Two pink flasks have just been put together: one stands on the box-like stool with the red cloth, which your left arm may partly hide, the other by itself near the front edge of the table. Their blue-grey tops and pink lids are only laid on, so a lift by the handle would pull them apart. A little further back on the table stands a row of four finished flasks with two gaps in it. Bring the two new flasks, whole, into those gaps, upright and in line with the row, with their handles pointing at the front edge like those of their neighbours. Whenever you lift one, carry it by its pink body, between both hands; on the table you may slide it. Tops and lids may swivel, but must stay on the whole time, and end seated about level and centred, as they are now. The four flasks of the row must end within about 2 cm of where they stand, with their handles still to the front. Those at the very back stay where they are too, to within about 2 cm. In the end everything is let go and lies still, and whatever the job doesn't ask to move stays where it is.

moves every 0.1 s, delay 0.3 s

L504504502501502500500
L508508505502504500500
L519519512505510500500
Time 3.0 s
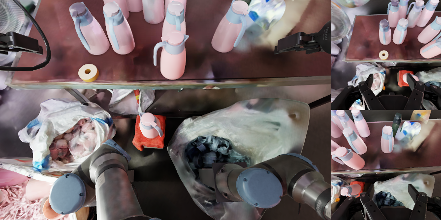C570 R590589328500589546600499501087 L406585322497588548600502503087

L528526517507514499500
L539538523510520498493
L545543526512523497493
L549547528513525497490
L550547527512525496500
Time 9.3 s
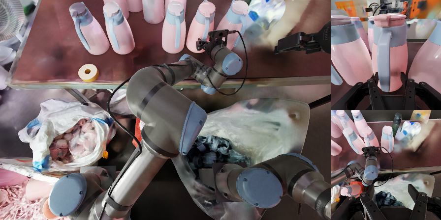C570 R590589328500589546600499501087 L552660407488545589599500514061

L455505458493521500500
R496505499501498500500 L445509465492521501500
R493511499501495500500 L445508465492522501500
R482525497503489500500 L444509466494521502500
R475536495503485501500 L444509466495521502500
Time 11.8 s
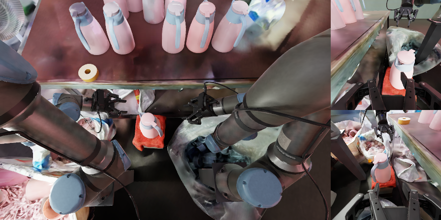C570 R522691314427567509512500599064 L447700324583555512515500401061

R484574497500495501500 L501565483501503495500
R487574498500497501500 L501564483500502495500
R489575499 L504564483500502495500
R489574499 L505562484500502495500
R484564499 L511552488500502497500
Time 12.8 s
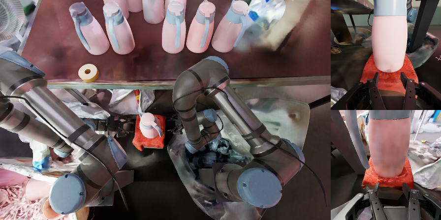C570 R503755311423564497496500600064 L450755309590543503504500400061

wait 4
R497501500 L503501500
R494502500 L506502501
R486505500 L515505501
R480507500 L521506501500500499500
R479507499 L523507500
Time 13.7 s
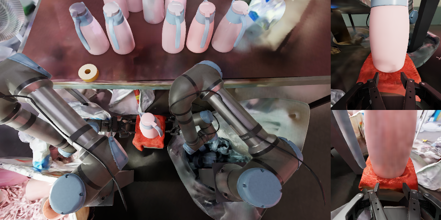C570 R501757311423564497496500600064 L452757310590543503504500400061

R482506499 L520506500
R489504499 L513504500
R493502500 L508502500
R497500500 L504500500
R497500500 L504500500
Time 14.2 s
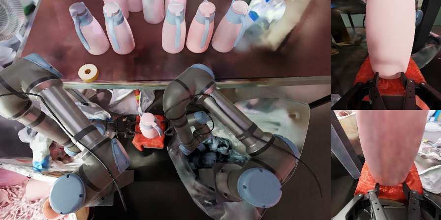C570 R493760311423564497496500600064 L460759310590542503504500400061

R498500500 L503500499
L503500499
L503500499
L503500499
L503500499
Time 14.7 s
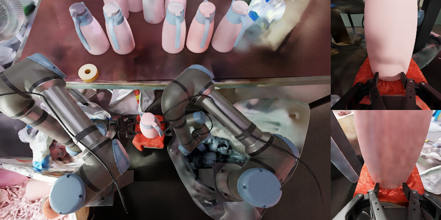C570 R492760311424564497496500600064 L461760310590543504504500400061

L502500499
L502500499
L503500499
R498495500 L503495499
R499491500 L502491499
R499478501 L502478499
R498468502 L502470499
R499454505 L503456503
R501448508 L505450506
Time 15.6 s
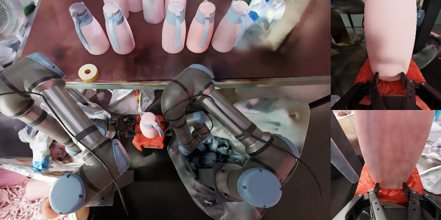C570 R492758311424565497496500600064 L461757310590543503504500400061

R503442513 L507444512
R504442517 L509444515
R505442520 L510444518
R505443520 L511445519
R506442520 L511445519
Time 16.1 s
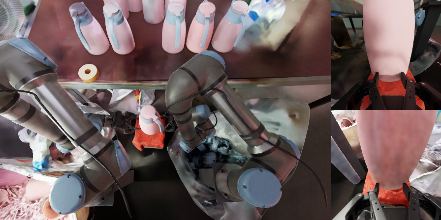C570 R493735315424565497496500600064 L463734314590543504504500400061

R506442521 L511445519
R506441521 L511444519
R506442521 L511445519
R506442520 L511445518
R506442520 L511445518
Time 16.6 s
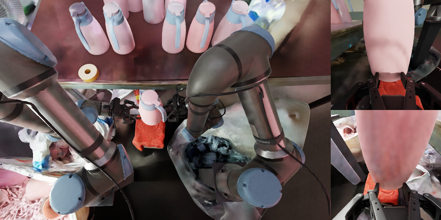C570 R497710324424565497496500600064 L467709324590543504504500400061

R506443523 L510446521
R505444527501500500495 L509448525
R504450534501500500495 L508454532
R503455539 L507459537
R501465537 L506468535
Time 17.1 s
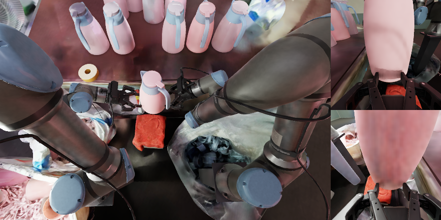C570 R500685334424565497497501600064 L470684334590543504504500400061

R500470532 L506474530
R499480521 L505484519
R499485515 L504489513
R498492506 L503496504
R498494503 L503498501
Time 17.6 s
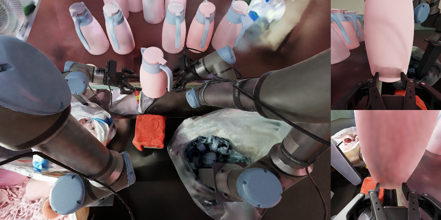C570 R502671350425566498497500600061 L472670349590543504504500400061

R498496500 L503500498
R498496500 L503500498
R498496500 L503500498
R498496500 L503500498
R498496500 L503500498
R498496500 L503500498
R498496500 L503500498
R498496500 L503500498
R498496500 L503500498
R498496500 L503500498
R498497504 L503501502
R499498507 L503502506
R499501518 L503505516
R499503525 L504507524
R499507538 L504510536
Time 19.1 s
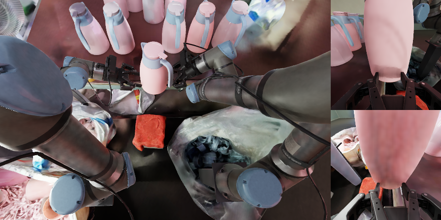C570 R502670352424565498497500600060 L471669351590543504504500400061

R499508543 L504512542
R499512542 L504515541
R499514537 L504517535
R499516524 L504518523
R499516516 L503518515
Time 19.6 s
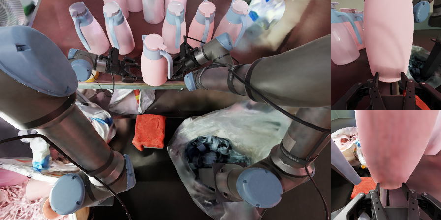C570 R502674368424565498497500600060 L472673368590543504504500400061

R500512507 L502515506
R500509505 L501512504
R500503502 L501507501
L501503500
hold
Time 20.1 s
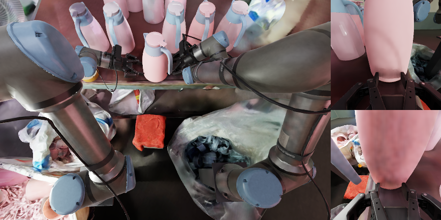C570 R502681375424565497497500600060 L472680375590542504504500400061

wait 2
R504500501500501502500 L495498500500499500500
R507502501500503503500 L489495501
R508503497500509506500 L475485497500496501500
R506503492500514508500 L466477493500494503500
R503501486500521511500 L461466481500486506500
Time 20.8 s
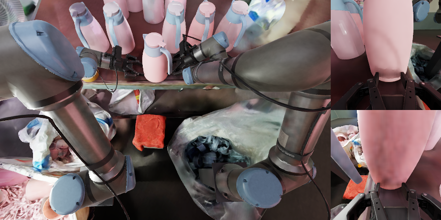C570 R503682376423564499498499600060 L470680375591542504505500400061

R502500484501525512500 L464462474499482508500
R498500482502528512500 L465457468498478509500
R495500482503529510500 L464458469497478509500
R491500483503530507500 L464457468497478510500
R489499483503530505500 L464458468496478510500
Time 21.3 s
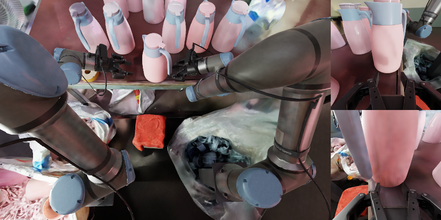C570 R505682371418552522526500597060 L456668367585549520523500403061

R491481489502521503500 L464457468496478509500
R495462493501512502500 L464458468495477508500
R498447499501504501500 L466460469495479507500
R498447499 L469463471494481507500
R496459504 L477474479496486505500
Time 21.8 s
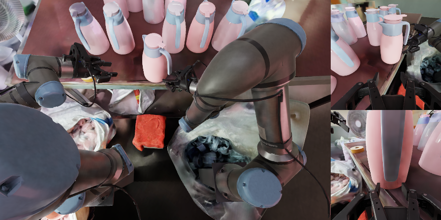C570 R501678365430543557563500578060 L440648352565562543555500416061

R493470507 L485482486497490503500
R487487510500503500500 L493493494499496501500
R483493511500506500500 L497497497
R477499512500514500500
R473500514500520500500
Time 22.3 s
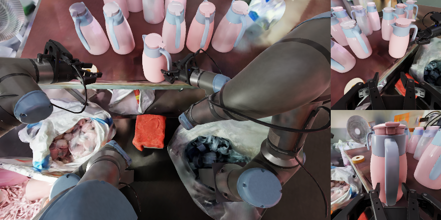C570 R498659366431542560566500576060 L428635342548570553574500433061

R469500517500526500500
R470500521500527500500
R472500524500528500500
R474501526500528500500
R477501529500528500500
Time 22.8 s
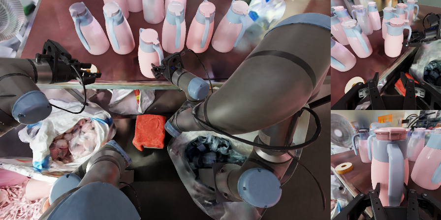C570 R488659373450542576584500555060 L428635342548571552574500432061

R480500531500528500500
R484500535500528500500
R485500537500527500500
R490501543500518500500
R494500547500509500500
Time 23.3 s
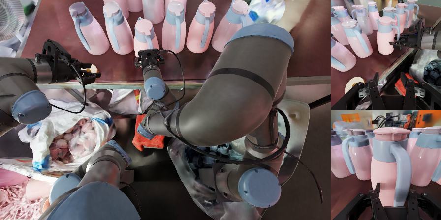C570 R476659387493542591600500508060 L428635342548571552574500432061

R500501546
R499501541
R500501528
R500501519
R501501508
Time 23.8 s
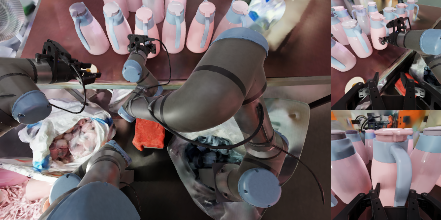C570 R473659407508541591600500492060 L428635342548571552574500432061

R501501504
hold
hold
R501501496499498500500
R502501491499497500500
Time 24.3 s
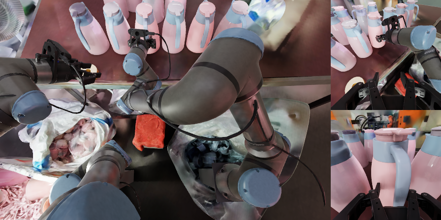C570 R473659412508542591600500492060 L428635342548571552574500432061

R504499477498493500500
R506497466498490501500
R509495451496486500500
R512493444496485500500
R516482442493489500500
R518473446492495500500
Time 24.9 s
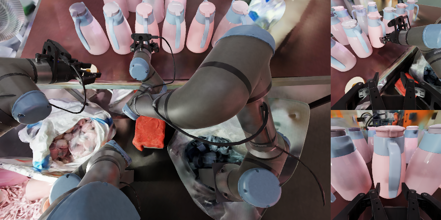C570 R475660403499544590600499501060 L428635342548571552574500432061

R518469456491499500500
R515474464493500499500
R510482477495500500500
R506488484497500500500
R503494493
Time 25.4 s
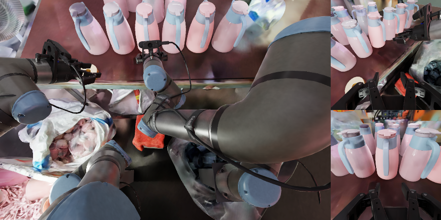C570 R483650378489556582599500513060 L428635342548571552574500432061

R501497496
hold
hold
hold
hold
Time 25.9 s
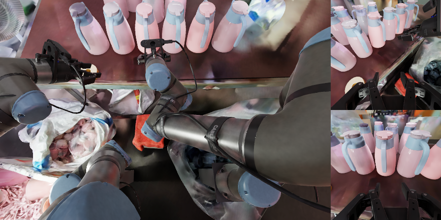C570 R485647374489558581599500513060 L428635342548571552574500432061

hold
hold
hold
hold
hold
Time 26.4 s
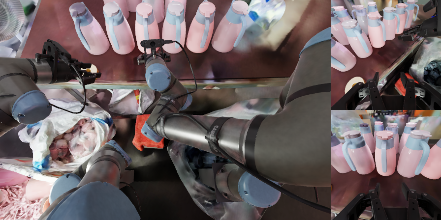C570 R485647374489558581599500513060 L428635342548571552574500432061

hold
hold
hold
hold
hold
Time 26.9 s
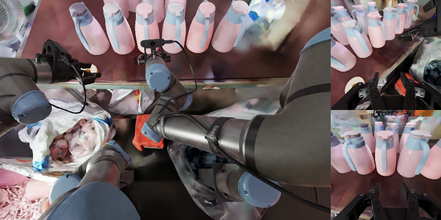C570 R485647374489558581599500513060 L428635342548571552574500432061

done
